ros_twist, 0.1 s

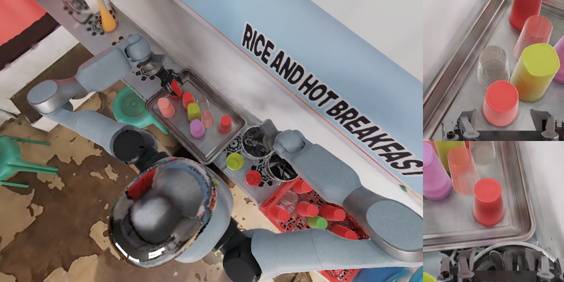R 365 22 189, 7 47 -88, 99 -14 0, 61. L 306 417 160, 20 -42 -89, -90 -43 0, 67. Camera 67 -34 1142, 16 16 -98, 69 -73 -1

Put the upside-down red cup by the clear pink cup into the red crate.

right_twist: {linear: {x: 0.005, y: 0.208, z: -0.070}, angular: {x: -0.05, y: 0.03, z: 0.49}}
right_gripper: {position: 0.062}
left_twist: {linear: {x: -0.005, y: -0.004, z: -0.005}, angular: {x: 0.00, y: 0.00, z: 0.00}}
left_gripper: {position: 0.068}
